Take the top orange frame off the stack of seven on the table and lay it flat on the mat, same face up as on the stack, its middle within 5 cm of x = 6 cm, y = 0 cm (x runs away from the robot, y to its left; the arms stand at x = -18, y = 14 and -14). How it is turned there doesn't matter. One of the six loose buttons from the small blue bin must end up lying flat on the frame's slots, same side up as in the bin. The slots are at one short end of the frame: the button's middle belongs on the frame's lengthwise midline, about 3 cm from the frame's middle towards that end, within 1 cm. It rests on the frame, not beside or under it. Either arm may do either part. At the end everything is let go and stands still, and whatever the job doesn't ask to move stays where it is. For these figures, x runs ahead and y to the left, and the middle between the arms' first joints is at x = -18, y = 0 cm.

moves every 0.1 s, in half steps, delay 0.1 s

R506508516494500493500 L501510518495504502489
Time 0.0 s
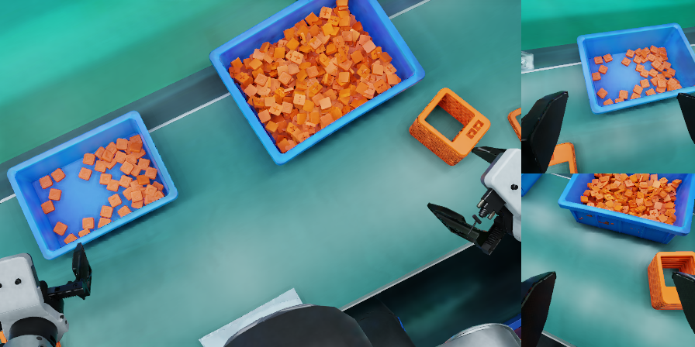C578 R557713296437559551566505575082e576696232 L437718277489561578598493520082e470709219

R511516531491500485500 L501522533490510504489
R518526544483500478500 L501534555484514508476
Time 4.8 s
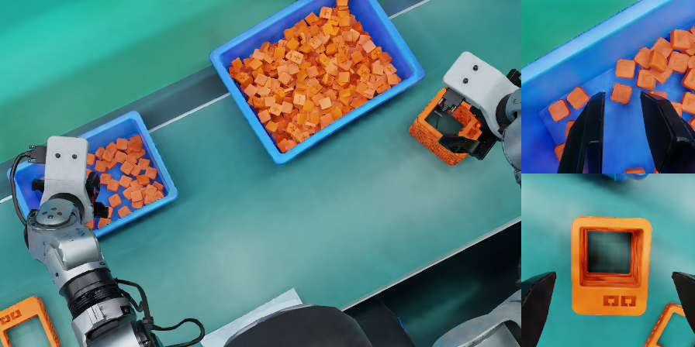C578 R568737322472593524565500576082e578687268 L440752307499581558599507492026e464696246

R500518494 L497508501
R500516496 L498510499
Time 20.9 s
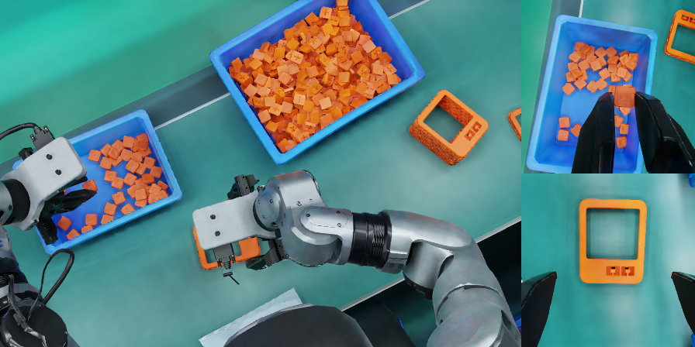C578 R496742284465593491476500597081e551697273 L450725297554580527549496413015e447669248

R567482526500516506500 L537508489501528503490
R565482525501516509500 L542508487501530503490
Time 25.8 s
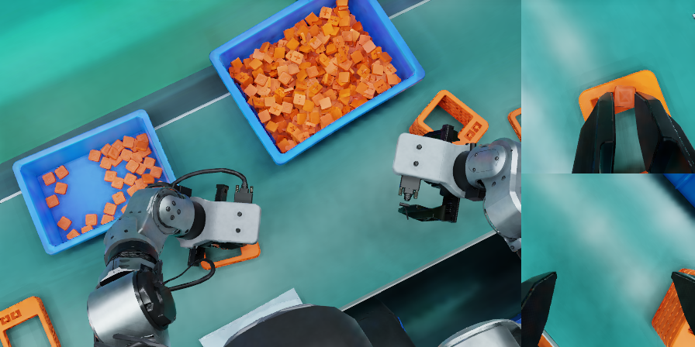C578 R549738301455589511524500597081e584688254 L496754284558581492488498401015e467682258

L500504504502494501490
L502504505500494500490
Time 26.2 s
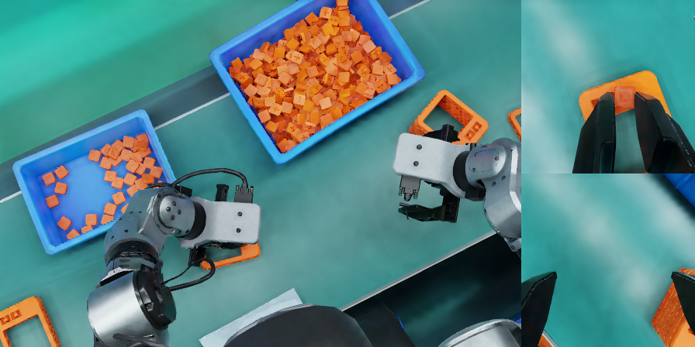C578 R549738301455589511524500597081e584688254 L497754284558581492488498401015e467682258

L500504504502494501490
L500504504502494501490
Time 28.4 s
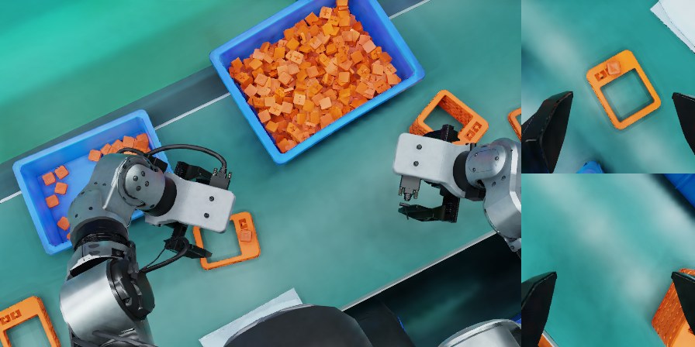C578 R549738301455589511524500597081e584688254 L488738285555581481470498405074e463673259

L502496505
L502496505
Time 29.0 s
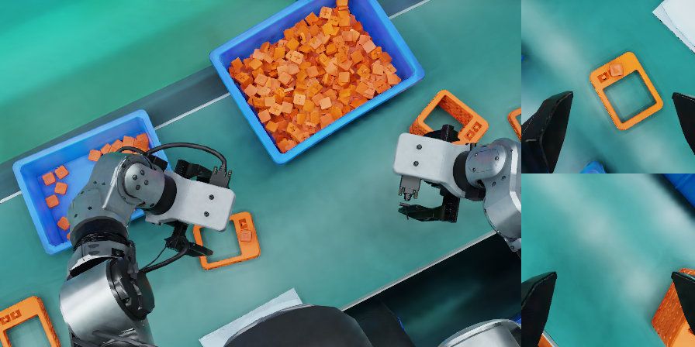C578 R549738301455589511524500597081e584688254 L488738286556581482470499405074e463673259

hold
hold
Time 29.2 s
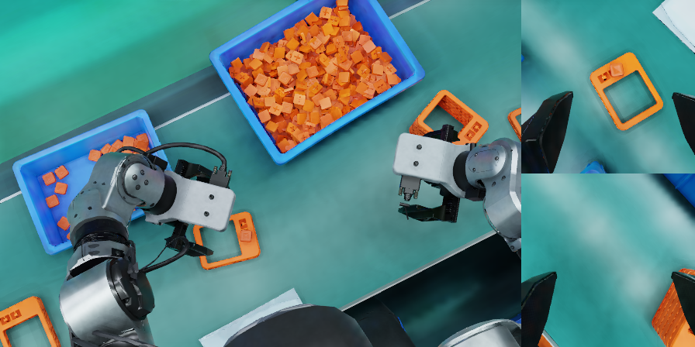C578 R549738301455589511524500597081e584688254 L488738286556581482470499404074e463673259

hold
hold
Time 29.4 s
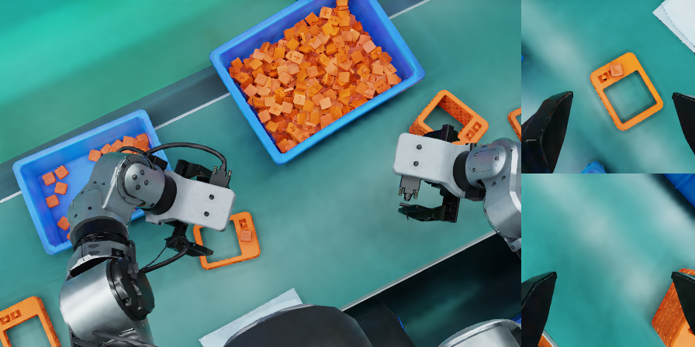C578 R549738301455589511524500597081e584688254 L488738286556581482470499404074e463673259

hold
hold
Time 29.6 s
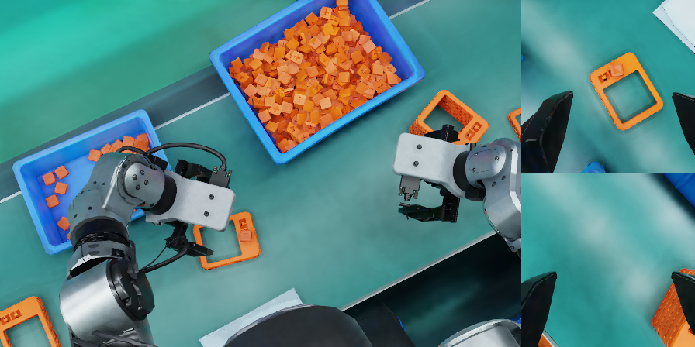C578 R549738301455589511524500597081e584688254 L488738286556581482470499404074e463673259

hold
hold
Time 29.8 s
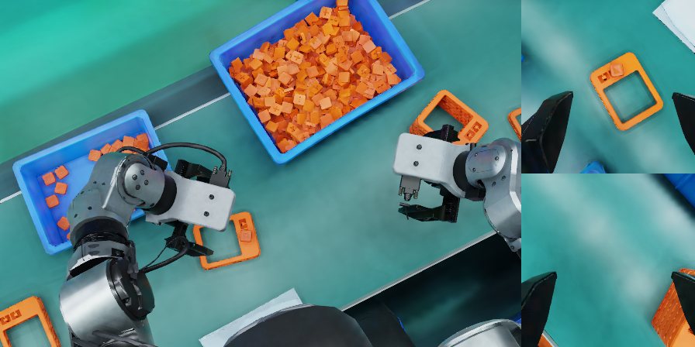C578 R549738301455589511524500597081e584688254 L488738286556581482470499404074e463673259

hold
hold
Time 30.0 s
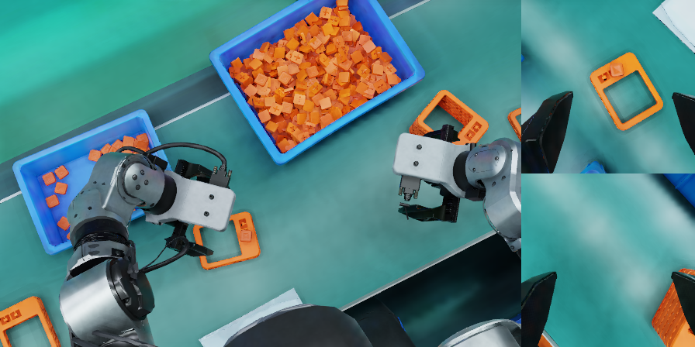C578 R549738301455589511524500597081e584688254 L488738286556581482470499404074e463673259

done
